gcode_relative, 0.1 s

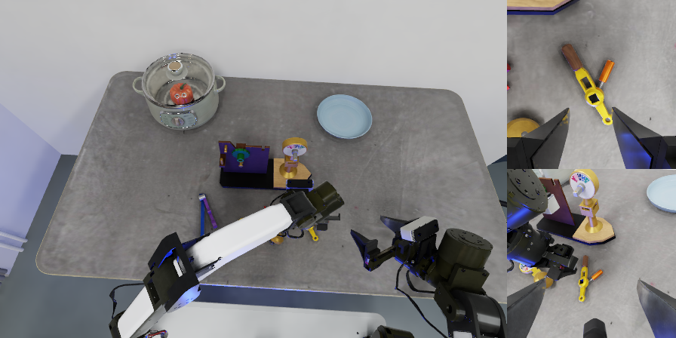R 247 -236 215, 66 48 -57, 45 -87 -20, 87. L 296 -119 86, 24 -22 -95, -5 -98 21, 40. Camera 67 23 820, 46 1 -89, 5 -100 1

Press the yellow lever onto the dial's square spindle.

T1 G91 G1 X-3.0 Y-1.7 Z0.0 A-0.6 B-1.1 C0.1 S88.2
T2 G91 G1 X-0.5 Y-3.6 Z-2.5 A0.2 B1.0 C0.5 S38.8
